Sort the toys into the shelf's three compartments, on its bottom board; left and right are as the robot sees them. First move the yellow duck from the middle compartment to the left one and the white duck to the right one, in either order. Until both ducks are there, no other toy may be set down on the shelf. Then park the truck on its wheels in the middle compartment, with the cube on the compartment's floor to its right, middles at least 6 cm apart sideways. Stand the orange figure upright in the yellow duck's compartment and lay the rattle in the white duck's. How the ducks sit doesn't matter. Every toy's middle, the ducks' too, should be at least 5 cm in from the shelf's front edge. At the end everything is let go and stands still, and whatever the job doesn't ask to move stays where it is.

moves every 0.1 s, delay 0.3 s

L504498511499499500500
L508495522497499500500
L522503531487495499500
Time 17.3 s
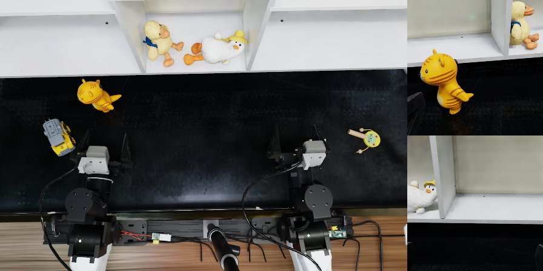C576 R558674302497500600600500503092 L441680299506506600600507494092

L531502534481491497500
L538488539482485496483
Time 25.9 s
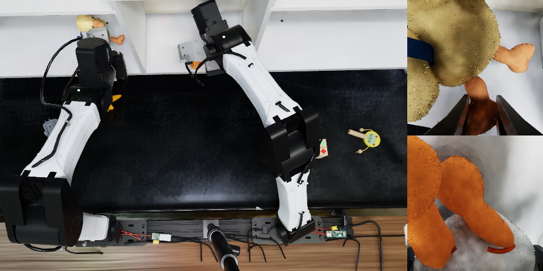C576 R509690365497587549481452585084 L436683358488560579599501514021

R501501499499500500467 L503517513500505500490
R501501498499500500469 L504515511500505499490
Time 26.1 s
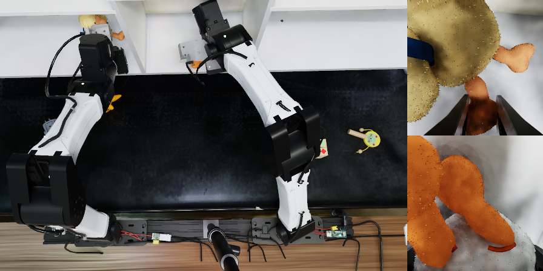C576 R509690365496587549481451585079 L435688363488560580599500514021

R498494489499500500476 L503512508500504499490
R496487479499500500476 L503509506500504500490
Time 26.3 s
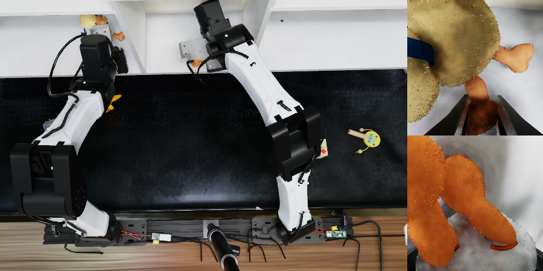C576 R509690366495587549481451585072 L434691365489559580599501514021

R495482467499500500476 L503507505499504500490
R495477459 L503508504499504500490
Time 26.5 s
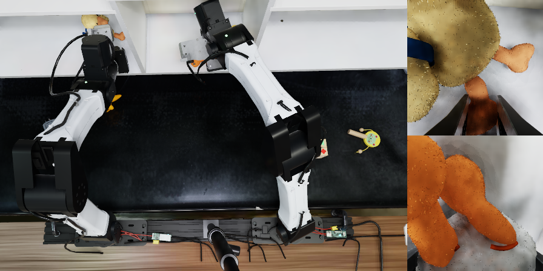C576 R509690365495587549481451585069 L435692366489559580599500513021

R495478470 L503508504499504500490
R496480483503502501490 L503508504499504500490
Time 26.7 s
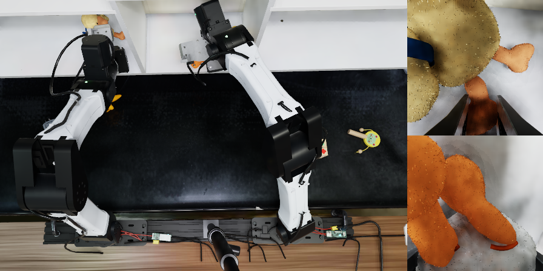C576 R509690363495588548481452586069 L434692366489558580599500513021

R499485493503503501490 L503506503499503499490
R501488495503503500490 L503503503
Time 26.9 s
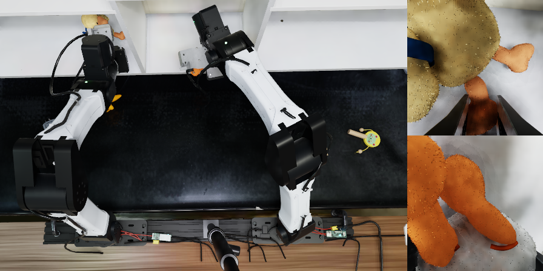C576 R509688357495589546480454587069 L434693366489558580599500513021

R500487495503502500490 L503502502
R500487496503502500490 L502501502
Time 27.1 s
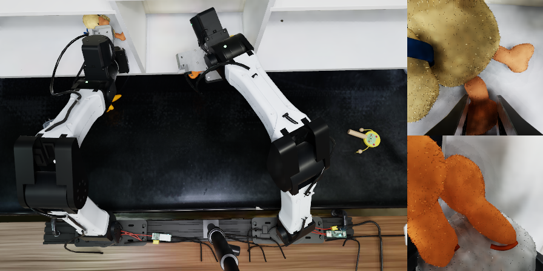C576 R508687355494589546480454586069 L435694367490559580599500512021

R500486497503501500490 L502501502
R500489498 L502500501
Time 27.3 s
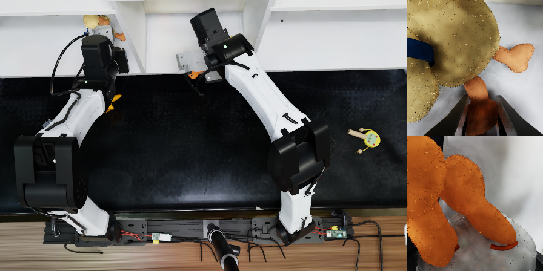C576 R508687355495589546481454587069 L435694367491559580599500511021

R501495499
hold
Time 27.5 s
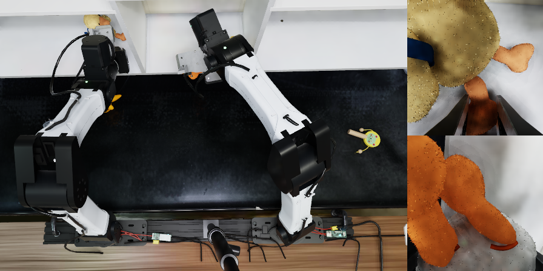C576 R508686354495588547481453586069 L435694367492559580599500510021

R500502500
hold
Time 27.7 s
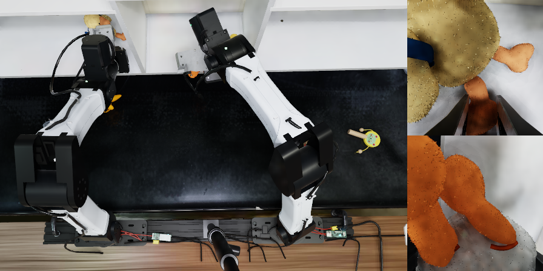C576 R508684354495587548482451585069 L435694367492559580599500510020

hold
hold
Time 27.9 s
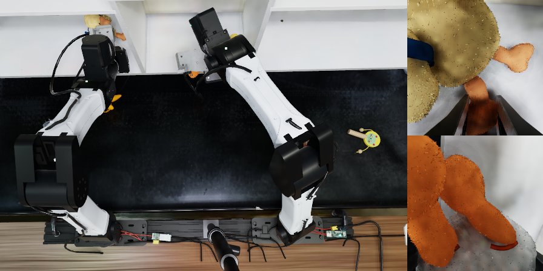C576 R508683354495587548482451586069 L435694367492559580599500510020

R495501487 L500500500500500500530
R490501475 L500500500500500500530
R494499456 L500492490500500500522
R500493447 L501482480
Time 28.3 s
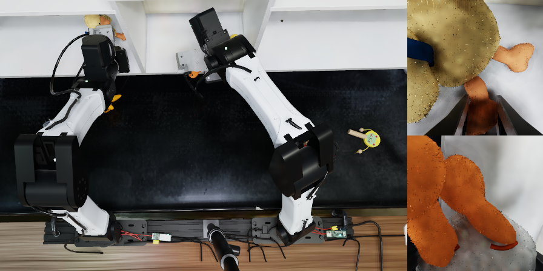C576 R508684354495588548482452586069 L435694367492559580600500510024

R526490448503502502490 L501469466
R544489455503503502490 L500459457
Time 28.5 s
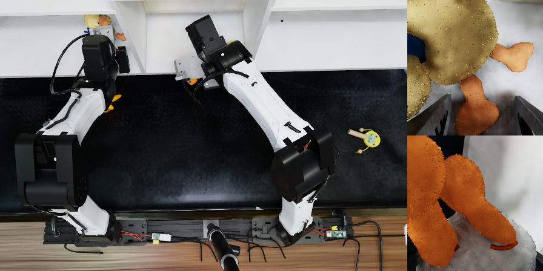C576 R507686348496589546480454586069 L435695367493560580600499509049

R562493474507502503490 L498450445501491500500
R571496493511501505490 L497449436498484499500
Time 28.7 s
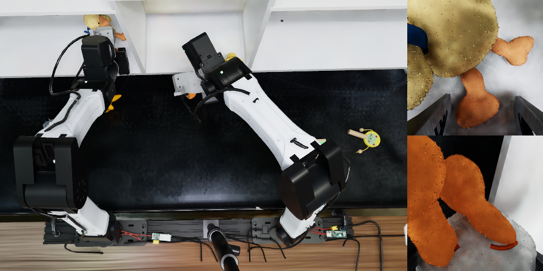C576 R507685338495589546479454586069 L435694364493561579600500509049

R575501511514499505490 L488464430497477499512
R570504520515496505490 L477479429498472499512
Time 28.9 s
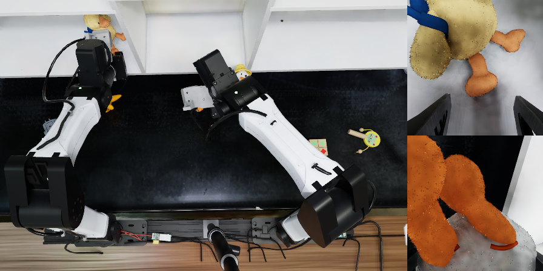C576 R515682329494587549481451585069 L435688357493562578600500510049

R559506534515493505490 L464506428497471499515
R551507542515491506490 L459525428496471500510
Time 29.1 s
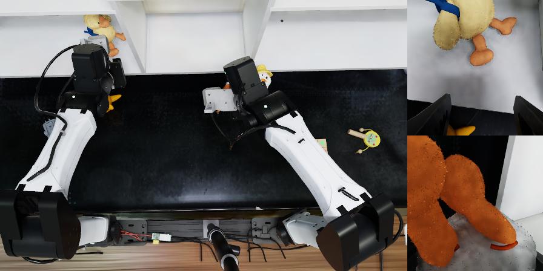C576 R529680330494582558488442581069 L437680347489566575599499515052

R537507553516489507490 L457534428498479501514
R528515560514489507490 L454535429500486501510
